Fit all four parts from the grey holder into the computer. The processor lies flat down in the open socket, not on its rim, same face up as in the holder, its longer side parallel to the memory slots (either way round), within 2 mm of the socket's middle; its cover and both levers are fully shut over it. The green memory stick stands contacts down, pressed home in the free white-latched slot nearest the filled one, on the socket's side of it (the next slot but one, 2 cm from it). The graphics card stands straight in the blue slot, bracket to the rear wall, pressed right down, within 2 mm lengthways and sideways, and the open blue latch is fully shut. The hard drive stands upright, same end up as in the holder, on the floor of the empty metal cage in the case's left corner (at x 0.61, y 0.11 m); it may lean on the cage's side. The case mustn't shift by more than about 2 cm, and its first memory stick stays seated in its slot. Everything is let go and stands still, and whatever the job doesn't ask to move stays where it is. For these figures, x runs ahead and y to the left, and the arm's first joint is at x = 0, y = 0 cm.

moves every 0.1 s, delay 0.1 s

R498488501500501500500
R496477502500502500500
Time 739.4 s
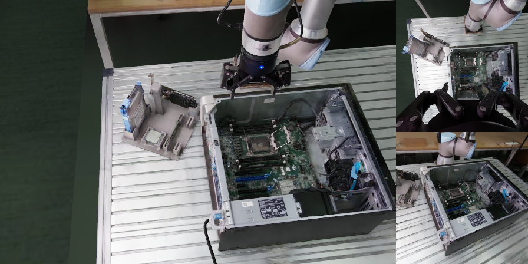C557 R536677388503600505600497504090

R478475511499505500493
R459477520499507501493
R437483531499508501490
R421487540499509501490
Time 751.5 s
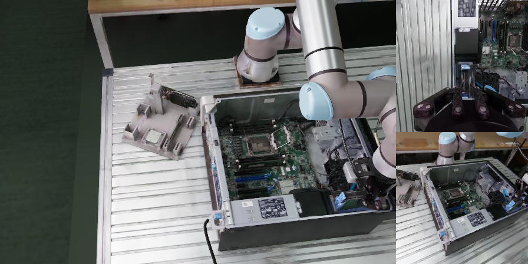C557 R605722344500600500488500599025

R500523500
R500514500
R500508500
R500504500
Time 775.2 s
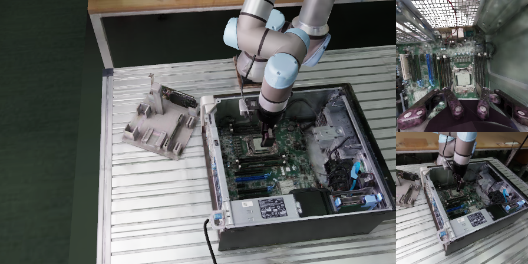C557 R554745407499600503500497600066

R461402509512553510486
R442413512513556511486
R427424515513559511488
R413443517513557511488
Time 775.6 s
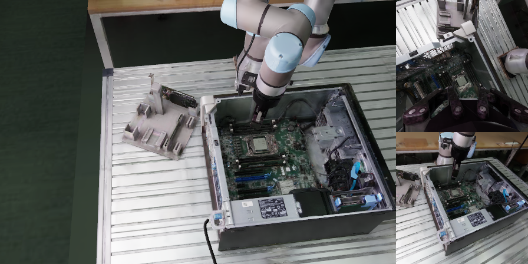C557 R546723408495599514541489591052

R403459519513555510489
R397477520512552509489
R394490521511549509490
R394507521512550509488
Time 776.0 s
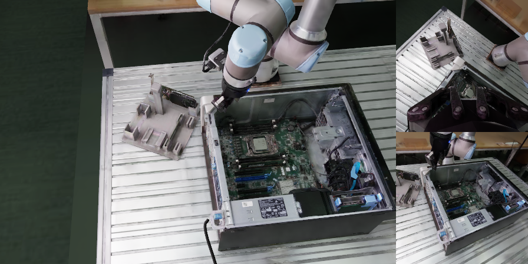C557 R524712412496596527578486561042

R396520520512552509490
R406541519513555510487
R415558517514558510489
R435574513513557510488
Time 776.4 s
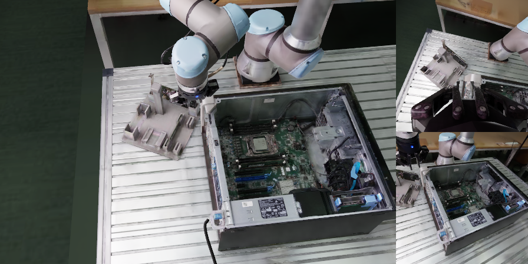C557 R499716416503593537597488522031

R452584510513555510489
R470581507510544508493
R482574505508533506494
R491554503505521504500
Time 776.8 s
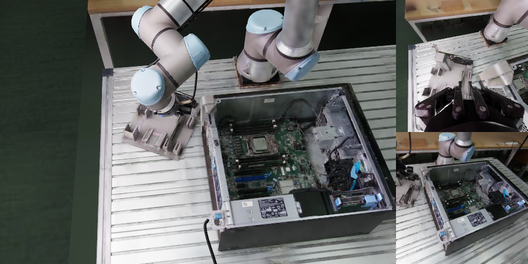C557 R486734419514589543597496477020

R496535502503512502500
R498519502502506501500
R499509501501503501500
R500504501
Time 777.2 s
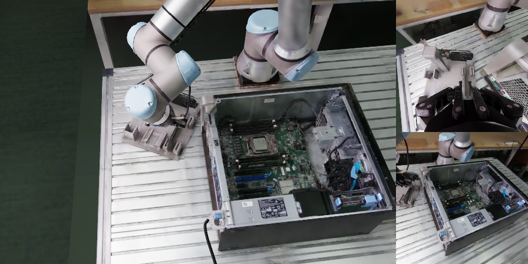C557 R485745419517588544593500464019

hold
hold
hold
hold
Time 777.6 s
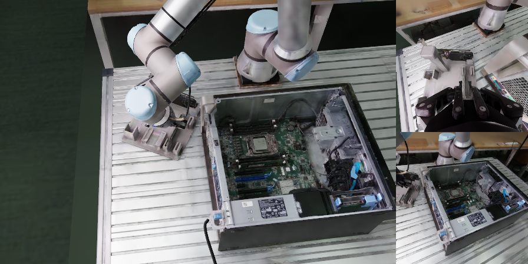C557 R485746419517588544593500463019

hold
R500512500
R500525499
R500536499
R500542499
R500537499
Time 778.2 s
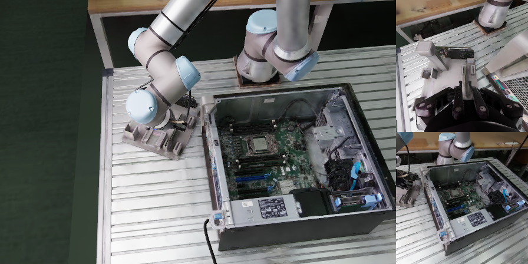C557 R484750419517588544593500463019

R501530499
R501520500
R501512499
R501507499
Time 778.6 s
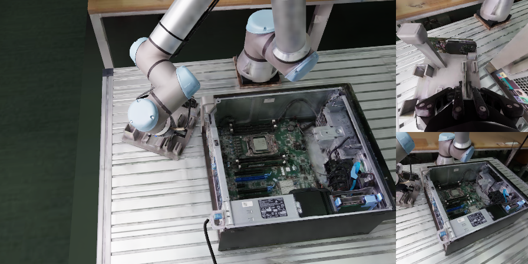C557 R484758419517588544593500463019

R501503499
R501502499500500500482
R501501499500500500482
R501501499500500500482
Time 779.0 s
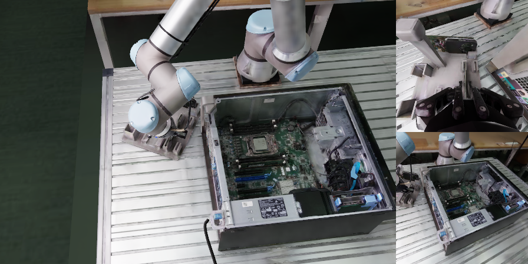C557 R484759419517588544593500463019

hold
R500500500500500500494
hold
hold
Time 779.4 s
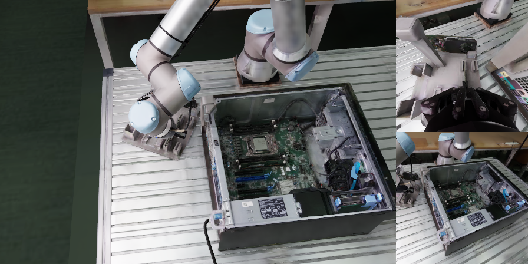C557 R485759419517588544593500463002

hold
R500486500
R500472500
R499454500499497499499
R498440500499493500499
R501423499499483499499
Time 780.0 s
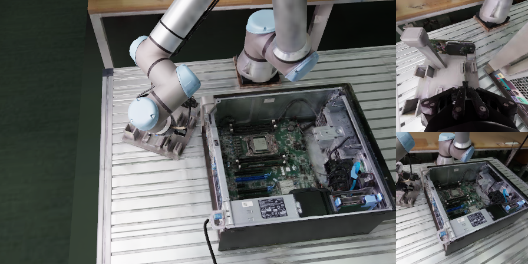C557 R485754419517588544593500463002

R503410499499473499499
R514401494499462499499
R523395491499454499499
R541401484498448498499
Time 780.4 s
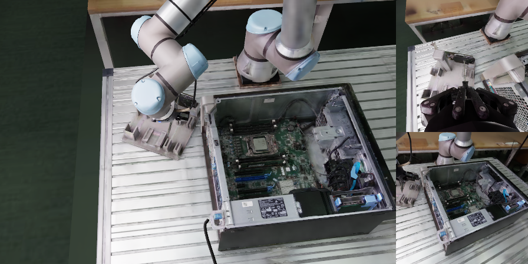C557 R486731418507588546599498487002

R557409479498444498499
R574427473498443498499
R587443468498444498499
R596462465499447499499
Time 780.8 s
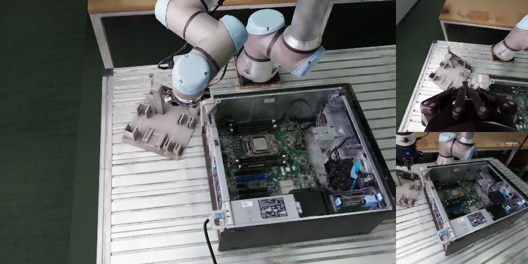C557 R498713413490589544596497527002

R602477464499450499499
R605494463499451499499
R606506463499451498499
R601525464498448498499
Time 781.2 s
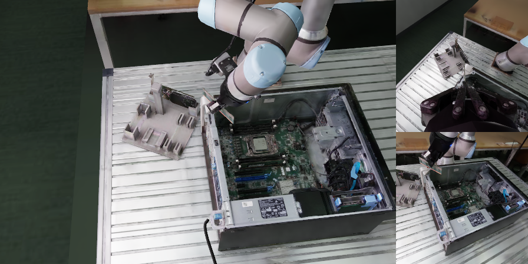C557 R525706403472590534573496569002

R597540465498445498499
R583561470498443498499
R570577474498442498499
R551590481499445498499
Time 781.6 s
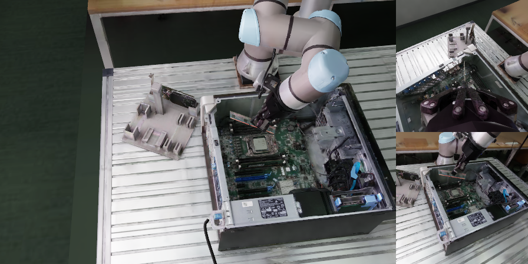C557 R545715396463591520540496591002

R535597487499448498499
R521590493499461499499
R512581498499473500499
R506557500499484500499
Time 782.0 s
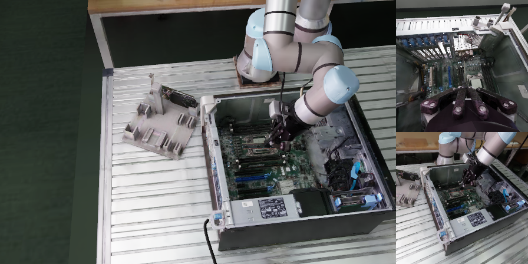C557 R555737392460592502499497600002

R503536501500492500499
R502520501500496500499
R501509501
R501504500
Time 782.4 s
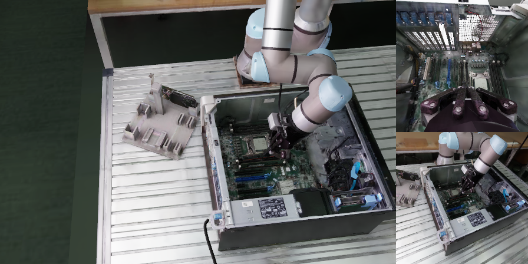C557 R556748392460592498489497599002

hold
hold
hold
hold
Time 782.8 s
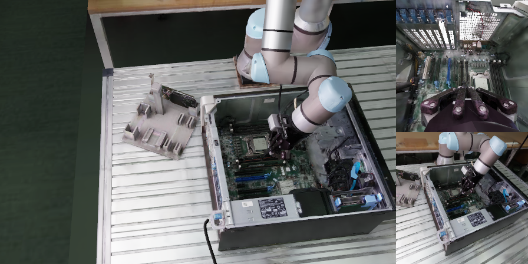C557 R556749392460592498489497599002

hold
R497500501
R494501502
R493501502
R492501502500501499499
R493501501
R495501500500501498499
R496501500
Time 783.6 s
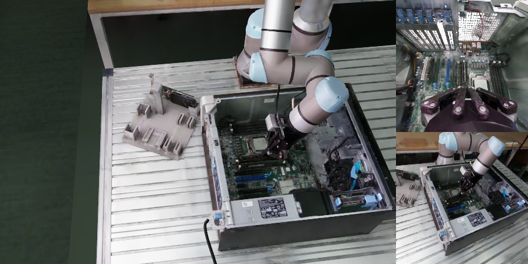C557 R554750392460592498489497599002

R498501500
hold
R499500501
hold
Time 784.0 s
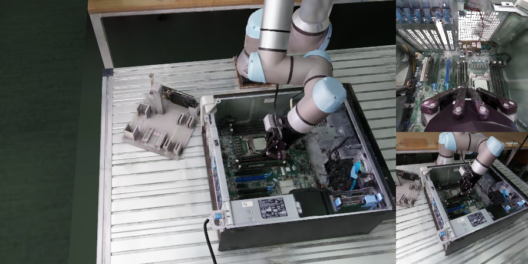C557 R554750392462592499489497599002

R499500501500500499499
R499501500
R500501499
hold
R500501498
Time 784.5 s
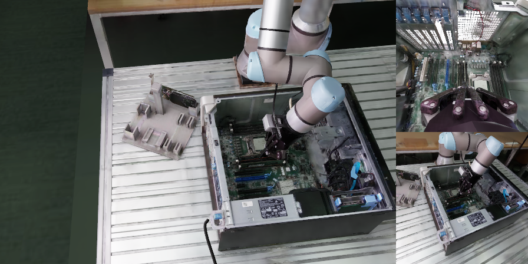C557 R554750392462593498489497599002

R500502499
R500502499
R500504499
R500506500
R500505500
R500505501
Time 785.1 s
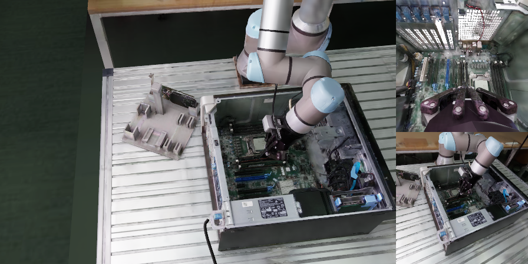C557 R554751392463593498489497599002

R500503501
R500502501
hold
hold
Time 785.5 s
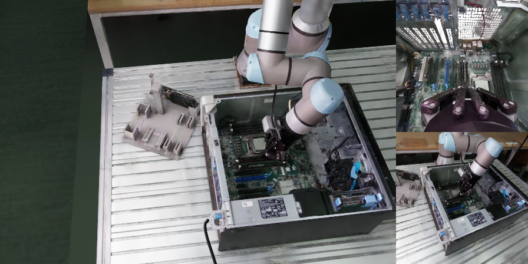C557 R554752392462593498489497599002

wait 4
R499501500
R499502500500500501499
R499502500500500502499
R499503500
R500502500500500503499
R500502500
hold
